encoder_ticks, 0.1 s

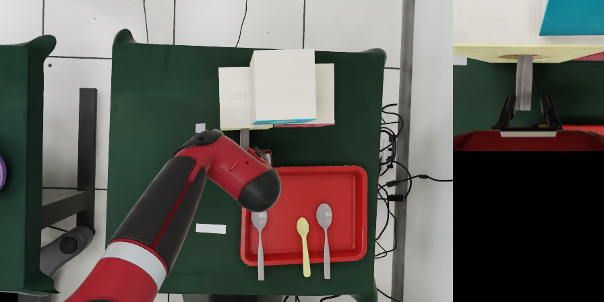R joints 18 -4 -30 66 -113 -28 238, 650 -34 62, 28 0 -96, 2 -100 1, 32. Camera 666 35 1050, -2 -1 -100, -1 -100 1
2250,2007,1702,2801,764,1729,4753,32

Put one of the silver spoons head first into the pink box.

2252,1981,1704,2840,782,1733,4722,33
